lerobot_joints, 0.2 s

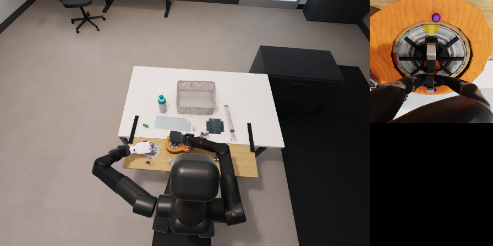R joints -83 -9 94 33 -37 -8 4, 491 127 68, 27 -2 -96, 6 100 0, 7, tips -16 99 165, -15 135 175, -33 104 137, -39 104 115, -53 104 115. L joints -61 67 -104 19 62 -6 64, 404 303 59, 25 -19 -95, -5 -98 19, 40, tips 42 104 149, 42 168 146, 50 116 106, 63 116 91, 86 113 82. Camera -88 29 1286, 52 3 -86, 8 -100 2
{"right_j1.pos": -83.5, "right_j2.pos": -9.3, "right_j3.pos": 93.7, "right_j4.pos": 33.2, "right_j5.pos": -37.4, "right_j6.pos": -8.4, "right_j7.pos": 4.4, "right_grip.pos": 11, "right_thumb_x.pos": -15.9, "right_thumb_y.pos": 99.4, "right_thumb_z.pos": 165.4, "right_index_x.pos": -15.0, "right_index_y.pos": 134.7, "right_index_z.pos": 175.0, "right_middle_x.pos": -33.4, "right_middle_y.pos": 104.4, "right_middle_z.pos": 136.7, "right_ring_x.pos": -38.9, "right_ring_y.pos": 104.2, "right_ring_z.pos": 115.3, "right_little_x.pos": -53.5, "right_little_y.pos": 103.9, "right_little_z.pos": 114.7, "left_j1.pos": -60.6, "left_j2.pos": 66.7, "left_j3.pos": -104.4, "left_j4.pos": 18.8, "left_j5.pos": 61.9, "left_j6.pos": -6.0, "left_j7.pos": 63.8, "left_grip.pos": 67, "left_thumb_x.pos": 41.7, "left_thumb_y.pos": 103.8, "left_thumb_z.pos": 149.0, "left_index_x.pos": 42.0, "left_index_y.pos": 168.3, "left_index_z.pos": 146.0, "left_middle_x.pos": 49.9, "left_middle_y.pos": 116.3, "left_middle_z.pos": 106.3, "left_ring_x.pos": 62.6, "left_ring_y.pos": 115.7, "left_ring_z.pos": 91.1, "left_little_x.pos": 85.6, "left_little_y.pos": 113.3, "left_little_z.pos": 82.0}

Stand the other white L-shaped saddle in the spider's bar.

{"right_j1.pos": -83.8, "right_j2.pos": -9.2, "right_j3.pos": 93.5, "right_j4.pos": 33.2, "right_j5.pos": -37.0, "right_j6.pos": -8.4, "right_j7.pos": 4.5, "right_grip.pos": 0, "right_thumb_x.pos": -16.0, "right_thumb_y.pos": 99.3, "right_thumb_z.pos": 165.4, "right_index_x.pos": -15.0, "right_index_y.pos": 134.7, "right_index_z.pos": 175.0, "right_middle_x.pos": -33.4, "right_middle_y.pos": 104.4, "right_middle_z.pos": 136.7, "right_ring_x.pos": -38.9, "right_ring_y.pos": 104.2, "right_ring_z.pos": 115.3, "right_little_x.pos": -53.5, "right_little_y.pos": 103.9, "right_little_z.pos": 114.7, "left_j1.pos": -60.6, "left_j2.pos": 66.7, "left_j3.pos": -104.4, "left_j4.pos": 18.8, "left_j5.pos": 61.9, "left_j6.pos": -6.0, "left_j7.pos": 63.8, "left_grip.pos": 74, "left_thumb_x.pos": 41.7, "left_thumb_y.pos": 104.5, "left_thumb_z.pos": 148.8, "left_index_x.pos": 42.0, "left_index_y.pos": 168.2, "left_index_z.pos": 146.0, "left_middle_x.pos": 49.9, "left_middle_y.pos": 116.3, "left_middle_z.pos": 106.3, "left_ring_x.pos": 62.6, "left_ring_y.pos": 115.7, "left_ring_z.pos": 91.1, "left_little_x.pos": 85.6, "left_little_y.pos": 113.3, "left_little_z.pos": 82.0}
